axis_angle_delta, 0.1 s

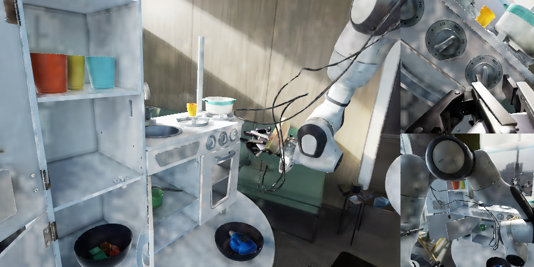R 623 -283 407, 99 12 3, 7 -75 65, 30. Camera 46 472 672, 72 -64 -27, -66 -75 4

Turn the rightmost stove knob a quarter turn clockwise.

position: 2.7 0.2 -0.6; rotation: 0.10 0.99 -0.02 1.4; gripper: 3.0
